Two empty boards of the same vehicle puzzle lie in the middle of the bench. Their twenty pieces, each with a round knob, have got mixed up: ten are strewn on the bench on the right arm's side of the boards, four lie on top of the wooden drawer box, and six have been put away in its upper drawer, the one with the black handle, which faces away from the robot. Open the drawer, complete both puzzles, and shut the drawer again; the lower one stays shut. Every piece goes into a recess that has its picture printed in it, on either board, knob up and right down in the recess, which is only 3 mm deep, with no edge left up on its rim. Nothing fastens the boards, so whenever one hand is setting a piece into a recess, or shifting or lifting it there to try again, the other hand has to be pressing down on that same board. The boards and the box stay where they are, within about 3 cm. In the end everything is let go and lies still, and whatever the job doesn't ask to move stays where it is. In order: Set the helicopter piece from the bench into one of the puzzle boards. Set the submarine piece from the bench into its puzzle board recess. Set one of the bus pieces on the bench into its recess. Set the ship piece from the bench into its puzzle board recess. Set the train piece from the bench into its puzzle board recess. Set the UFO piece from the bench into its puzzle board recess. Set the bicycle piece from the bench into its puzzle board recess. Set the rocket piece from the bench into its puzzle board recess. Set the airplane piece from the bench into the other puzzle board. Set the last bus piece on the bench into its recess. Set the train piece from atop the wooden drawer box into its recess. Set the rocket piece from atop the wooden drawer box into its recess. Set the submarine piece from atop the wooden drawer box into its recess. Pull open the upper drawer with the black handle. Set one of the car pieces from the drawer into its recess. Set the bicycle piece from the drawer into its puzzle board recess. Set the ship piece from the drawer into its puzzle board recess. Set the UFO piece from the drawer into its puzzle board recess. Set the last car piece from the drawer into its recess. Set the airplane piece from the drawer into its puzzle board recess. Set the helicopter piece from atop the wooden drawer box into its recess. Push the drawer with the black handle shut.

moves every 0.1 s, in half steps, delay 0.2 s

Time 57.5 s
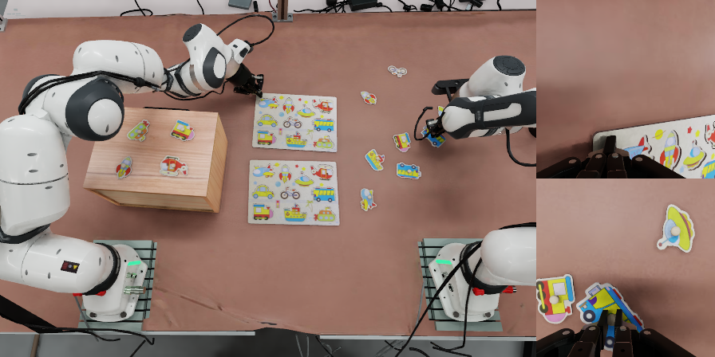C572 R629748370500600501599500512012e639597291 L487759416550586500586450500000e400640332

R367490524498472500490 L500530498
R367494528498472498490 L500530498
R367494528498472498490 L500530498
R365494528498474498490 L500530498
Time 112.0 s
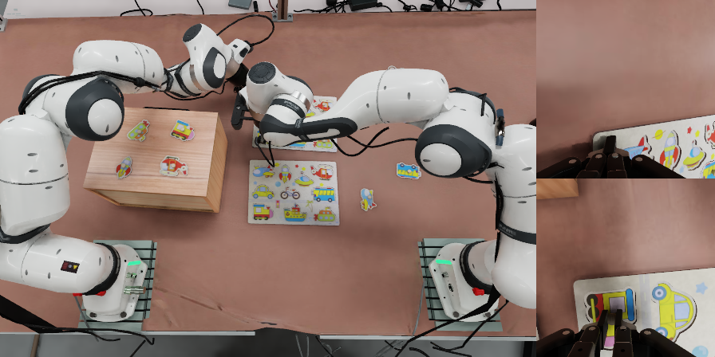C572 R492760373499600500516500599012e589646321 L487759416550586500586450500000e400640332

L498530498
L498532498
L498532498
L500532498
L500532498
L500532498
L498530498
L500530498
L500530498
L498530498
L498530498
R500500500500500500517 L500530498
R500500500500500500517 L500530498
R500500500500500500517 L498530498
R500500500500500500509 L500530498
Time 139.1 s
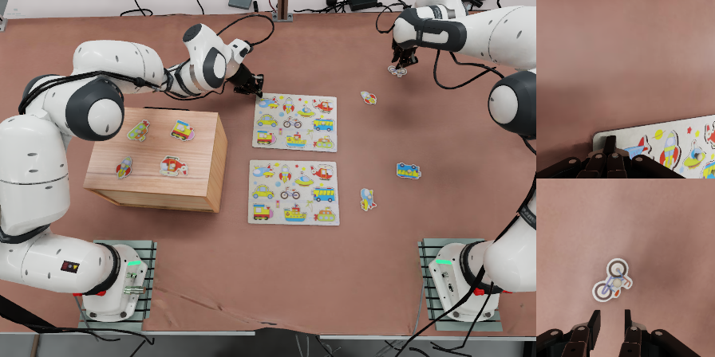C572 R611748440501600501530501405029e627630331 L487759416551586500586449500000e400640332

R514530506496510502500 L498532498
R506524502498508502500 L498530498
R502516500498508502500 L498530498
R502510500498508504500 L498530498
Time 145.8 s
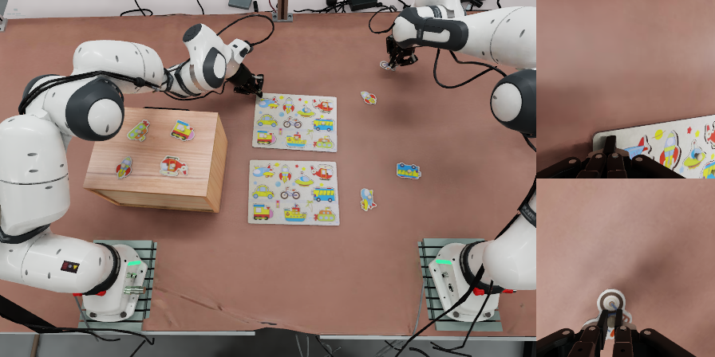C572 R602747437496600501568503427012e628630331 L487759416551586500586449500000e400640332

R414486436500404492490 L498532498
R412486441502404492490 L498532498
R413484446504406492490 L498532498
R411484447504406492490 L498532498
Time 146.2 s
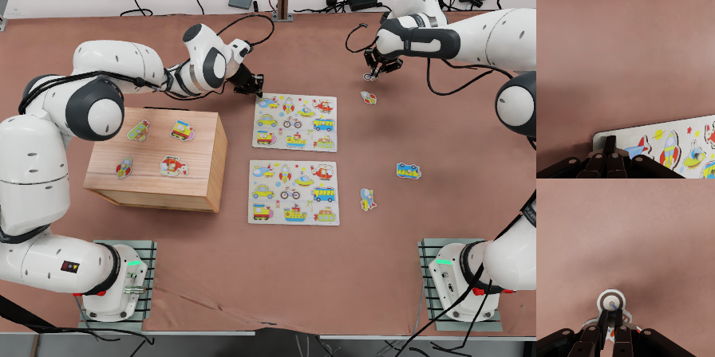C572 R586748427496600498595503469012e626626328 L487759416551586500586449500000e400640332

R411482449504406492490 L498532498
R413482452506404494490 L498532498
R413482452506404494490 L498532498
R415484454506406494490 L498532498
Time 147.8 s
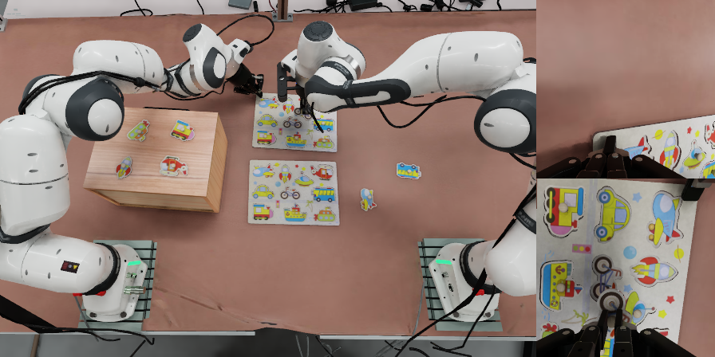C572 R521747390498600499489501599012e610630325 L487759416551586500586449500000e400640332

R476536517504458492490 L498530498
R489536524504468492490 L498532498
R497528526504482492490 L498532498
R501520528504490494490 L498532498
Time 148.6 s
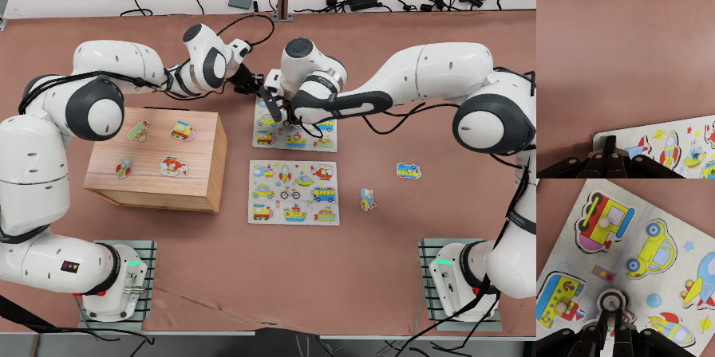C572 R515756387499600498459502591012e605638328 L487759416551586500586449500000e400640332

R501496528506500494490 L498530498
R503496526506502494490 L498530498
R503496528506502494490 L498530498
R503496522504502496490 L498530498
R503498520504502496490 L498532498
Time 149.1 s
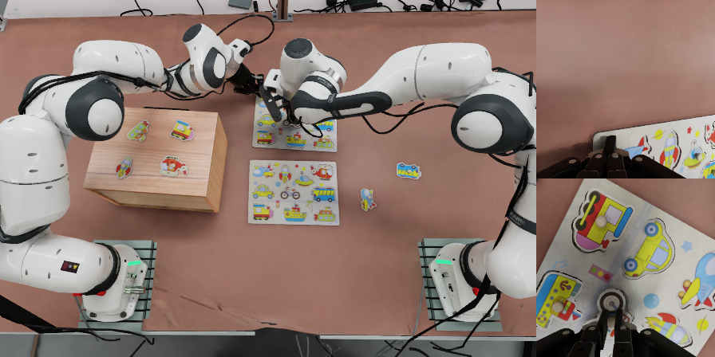C572 R514756388499600499458501591012e605638328 L487759416551586500586449500000e400640332

R505496518504502496490 L498532498
R505496518504502496490 L498532498
R506496516502502496490 L498532498
R506496516502502496490 L498532498
R506496516502502496490 L498530498
R506496516502502496490 L498530498
R506496516502502496490 L498530498
R504498514 L498532498
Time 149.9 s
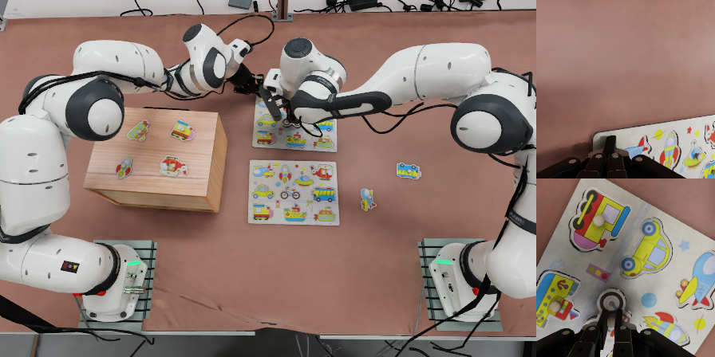C572 R514756389499600499458500591012e605639328 L487759416551586500586449500000e400640332

R502498510 L498532498
R500500504 L498532498
L498532498
L498532498
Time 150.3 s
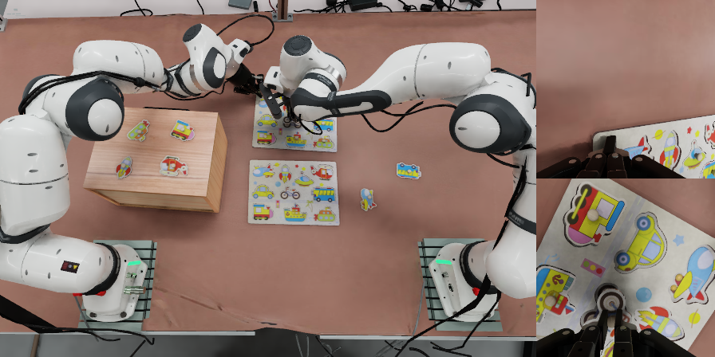C572 R515756391500600500459500591012e605639328 L487759416551586500586449500000e400640332

L498532498
L498532498
R498504492 L498532498
R498508488 L498530498
R498508488 L498530498
R500510490 L498530498
R502512494 L498530498
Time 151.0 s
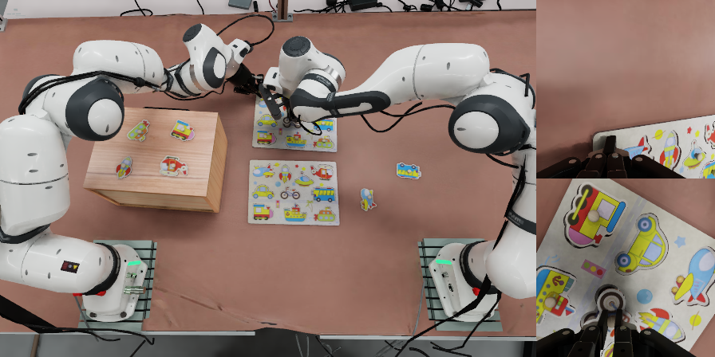C572 R514756390500600500458500591012e604640328 L487759416551586500586449500000e400640332

R502510496 L498530498
R502510498 L498532498
R502508498 L498532498
R500506500 L498532498
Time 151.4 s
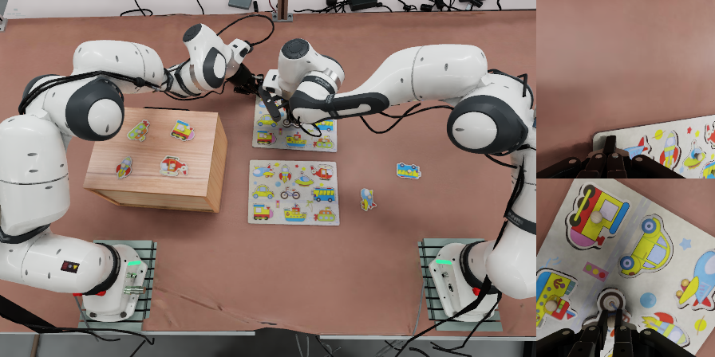C572 R515758389501600499458501591012e604640328 L487759416551586500586449500000e400640332

R500504500 L498532498
L498532498
R500504500 L498530498
R500504500 L498530498
R500504500 L498530498
R500506502 L498532498
R500506502 L498532498
R498506502 L498532498
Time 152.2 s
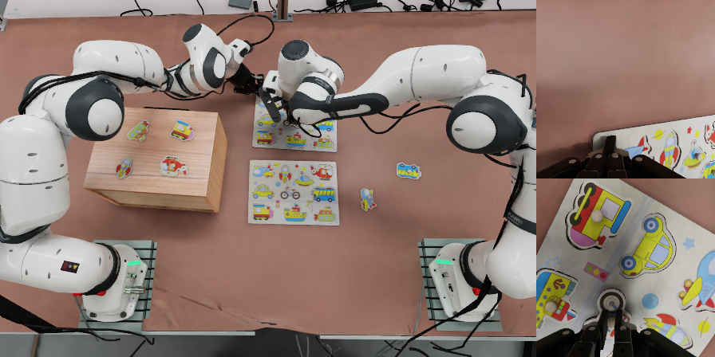C572 R515758389501600499458501591012e604641329 L487759416551586500586449500000e400640332

R498506502 L498532498
R498506502 L498532498
R498506502 L498530498
R498506502 L498532498
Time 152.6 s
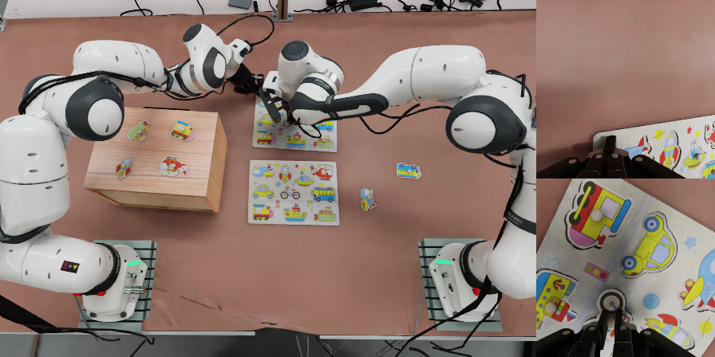C572 R515759389501600499458502591012e604641329 L487759416551586500586449500000e400640332

R498506504 L498532498
R498506504 L498530498
R498506504 L498530498
R498504504 L498532498
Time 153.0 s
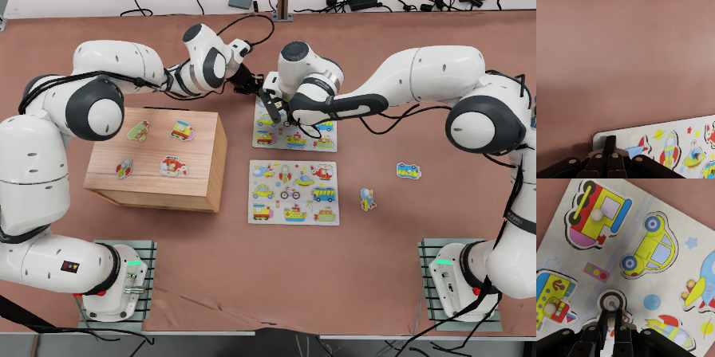C572 R515759388501600499458502591012e604641329 L487759416551586500586449500000e400640332

R498504504 L498532498
L498532498
L498532498
L498532498
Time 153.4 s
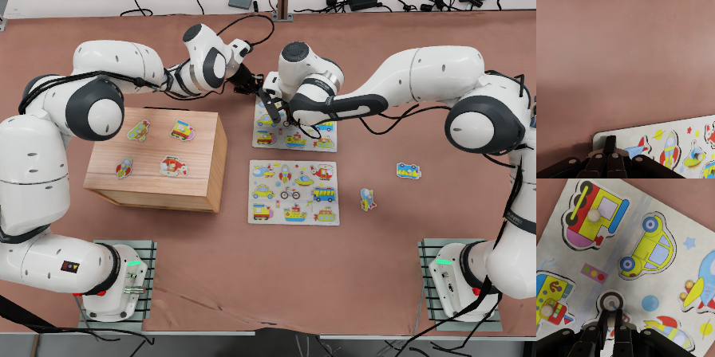C572 R514760389501600499459501591012e604642329 L487759416551586500586449500000e400640332

L498532498
L498532496
R502500500502500498517 L498532496
R502502500502500498517 L498532496
R502500500502500500517 L498532496
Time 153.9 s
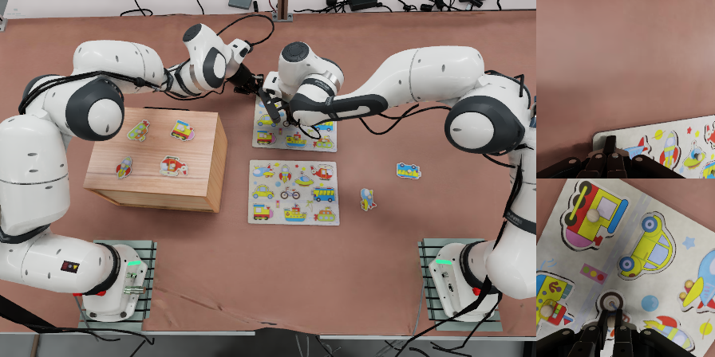C572 R514760389501600500459501591012e604642329 L487759416551586500586449500000e400640332

R502500498500500500509 L498532496
R504500498 L498532496
R506500496 L498532496
R506500496 L498532496
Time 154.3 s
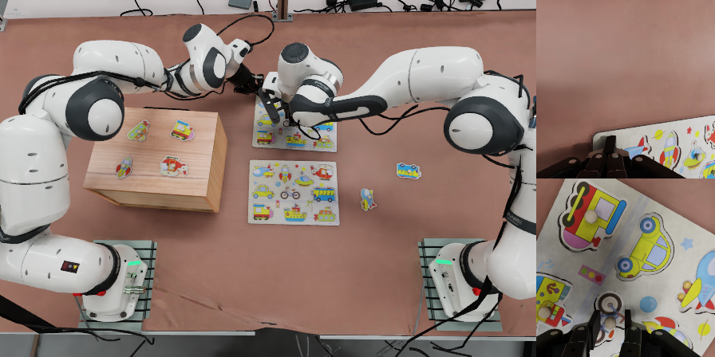C572 R514760389500600501460500591029e604641328 L487759416551586500586449500000e400640332

R506500496 L498532496
R506500496 L498532496
R504500496 L498532496
R504500496 L498532496
R504500496 L498532496
R504500496 L498534496
R506484496 L498534496
R506468496500502498500 L498534496
R516442500500510498500 L498534496
R528418505498520498500 L498534496
R564414514498530498500 L498534496
R598420519496536500500 L498534496
R623444521494538500500 L498532496
R637466522494540500500 L498532496
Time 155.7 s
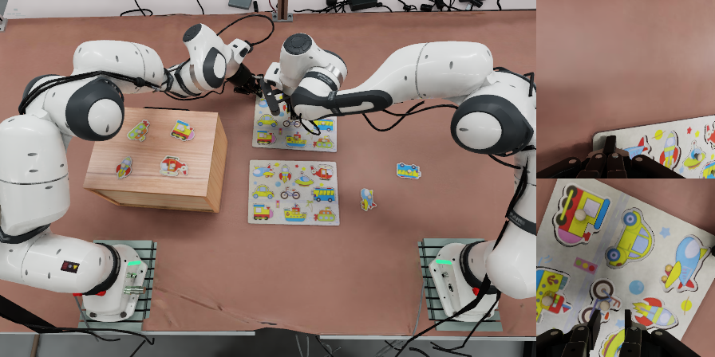C572 R517752393500600503469498595029e606637328 L487759416551586500586449500000e400640332

R637482524494540500500 L498532496
R629490522496540502500 L498532496
R623490521496540502500 L498532496
R619488521498540504500 L498532496
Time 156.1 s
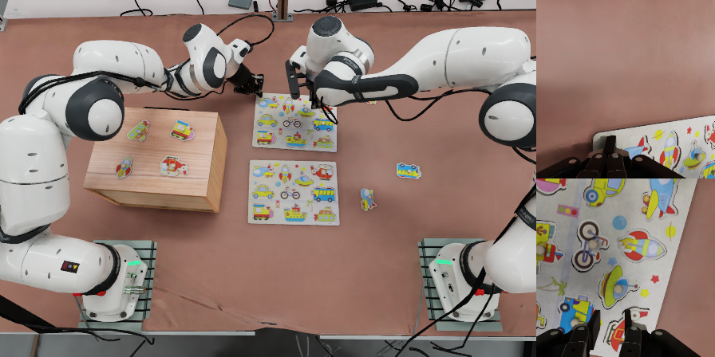C572 R536748400502600501488499599029e615629327 L487759416551586500586449500000e400640332

R617484523498540504500 L498532496
R617482523498540504500 L498532496
R617482523498540504500 L498532496
R615484525498540504500 L498532496
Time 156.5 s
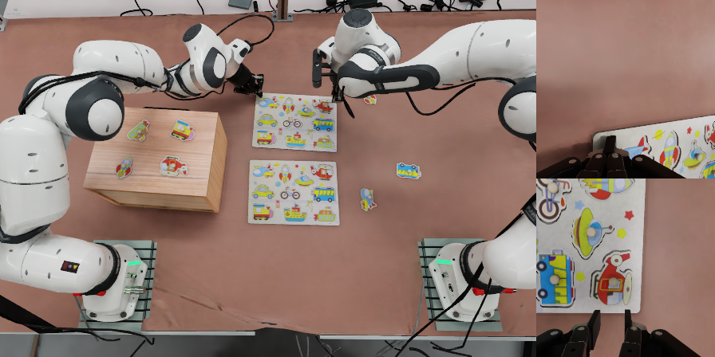C572 R558749407501600501511499599029e624625327 L487759416551586500586449500000e400640332

R605488523498538504500 L498532496
R593492521498534504500 L498532496
R574500514498530504500 L498532496
R556506510498526504500 L498532496
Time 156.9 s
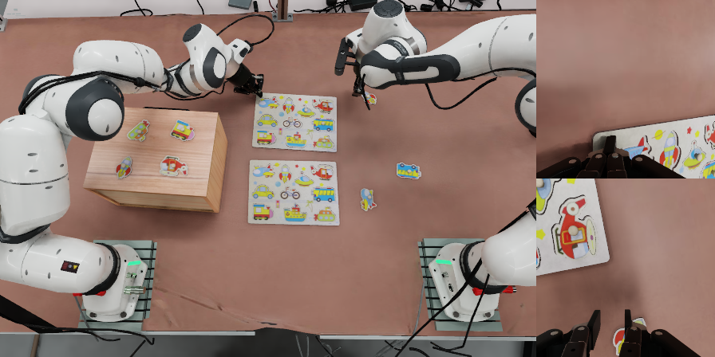C572 R574749413501600500528499596029e629622326 L487759416551586500586449500000e400640332

R534512501500520504500 L498534496
R518518499500516504500 L498534496
R502518494498510504500 L498534496
R494516494498506504500 L498532496
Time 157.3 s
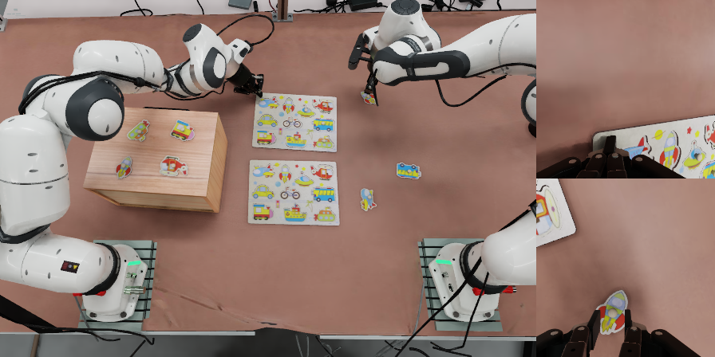C572 R585752416502600501541499591029e633622327 L487759416551586500586449500000e400640332

R490512496 L498532496
R488510498 L498532496
R490506498 L498532496
R490502498 L498532496
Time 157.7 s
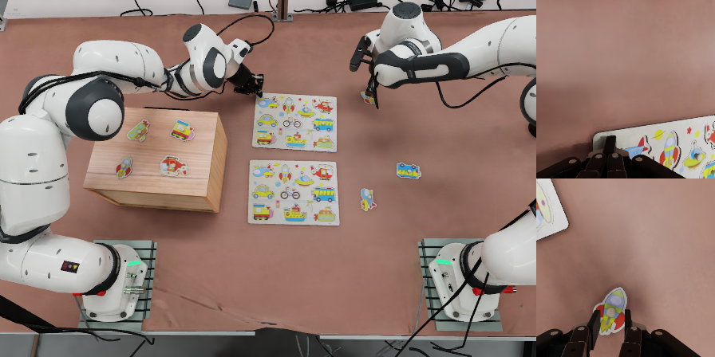C572 R586754415501600500543499590029e633623327 L487759416551586500586449500000e400640332

R490500498 L498532496
R490498498 L498532496
R490498498 L498532496
R490498498 L498532496
R492498498 L498534496
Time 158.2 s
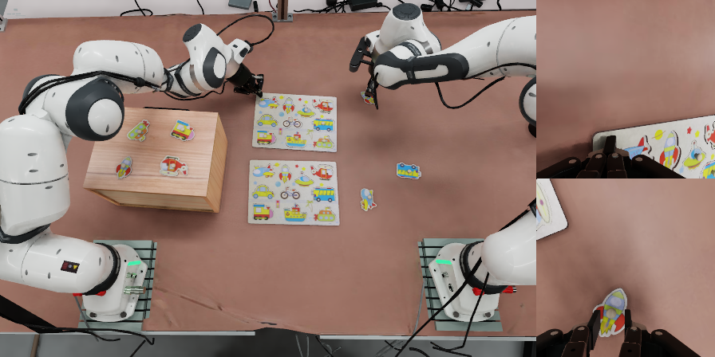C572 R586754415501600500543499590029e633623328 L487759416551586500586449500000e400640332

R494498498 L498534496
R496498500 L498534496
L498532496
L498532496
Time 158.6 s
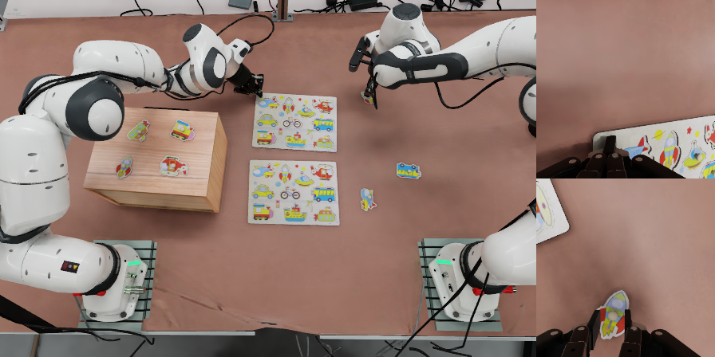C572 R585754415500600500544500590029e633623328 L487759416551586500586449500000e400640332

L498532496
R500506498 L498532496
R504514498 L498532496
R504522498 L498532496
R504526498 L498532496
R502520500 L498532496
R502518500 L498532496
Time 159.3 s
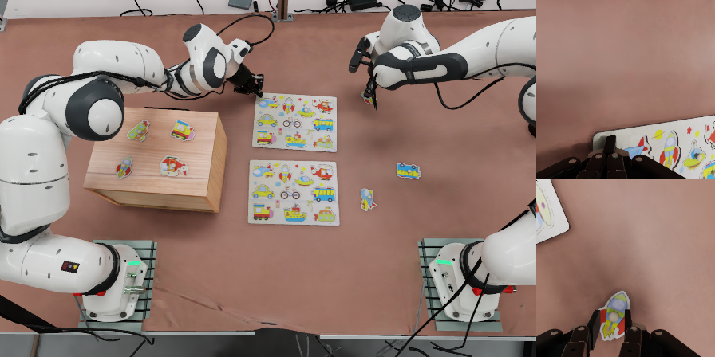C572 R585756415500600500544500590029e633624328 L487759416551586500586449500000e400640332

R502516502 L498532496
R502514502 L498532496
R502514504 L498534496
R502512504 L498534496
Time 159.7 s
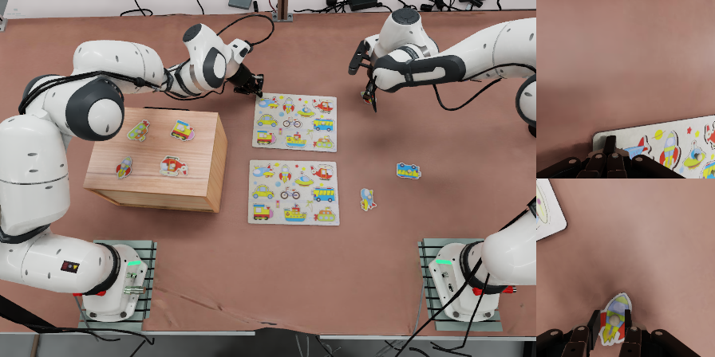C572 R585759414499600499544501590029e633625329 L487759416551586500586449500000e400640332

R502510504 L498534496
R502508504 L498534496
R502508504 L498532496
R502506506 L498532496
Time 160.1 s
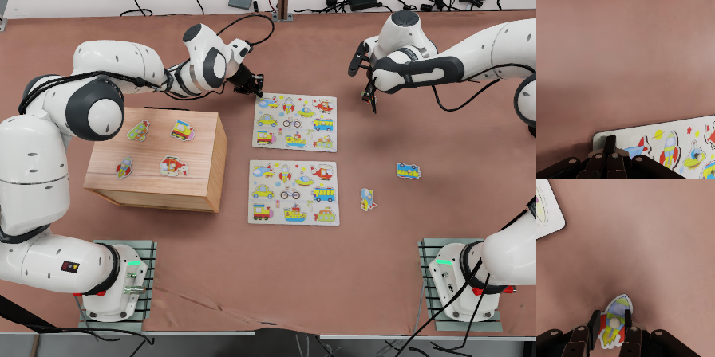C572 R585760414499600499544501590029e633626329 L487759416551586500586449500000e400640332

R502506506 L498532496
R504504506 L498532496
R504504506 L498532496
R504504506 L498532496
R502504506 L498532496
R502504506 L498532496
R502504506 L498532496
R502502506 L498532496
R502502506 L498532496
R502502506 L498532496
R502502506 L498532496
R502502506 L498532496
R502502506 L498532496
R502502506 L498532496
R502502504 L498534496
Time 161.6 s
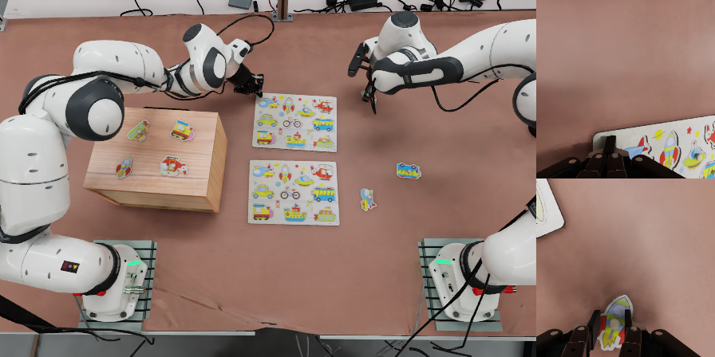C572 R585760414499600499544501590029e632626329 L487759416551586500586449500000e400640332

R500502504 L498534496
L498534496
L498534496
R500502500500500500471 L498532496
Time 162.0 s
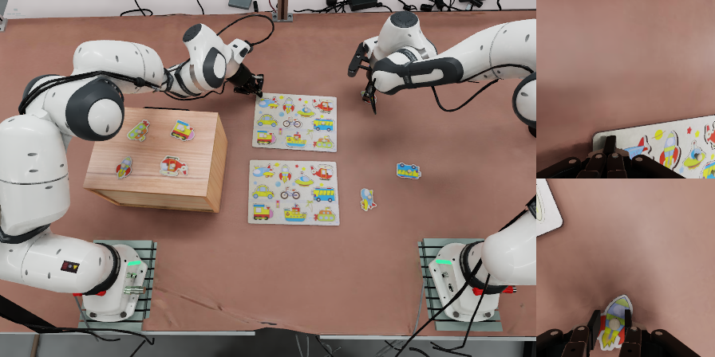C572 R585760415500600500543500590029e632626330 L487759416551586500586449500000e400640332

R500500500500500500471 L498532496
R500502500500500500471 L498532496
R500502498498500500487 L498532496
R500502498498500500488 L498532496
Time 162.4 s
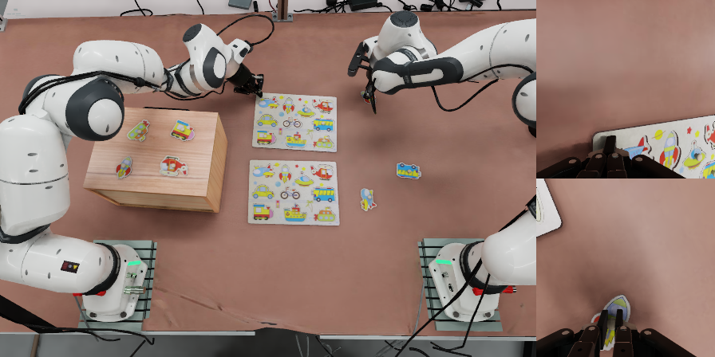C572 R585760415500600500543500590012e632626330 L487759416551586500586449500000e400640332

R500502498498500500488 L498532496
R500502498498500500488 L498532496
L498532496
L498532496
L498532496
R500502496 L498532496
R500502496 L498532496
R500502496 L498532496
R500502496 L498532496
R500502496 L498532496
R500502496 L498532496
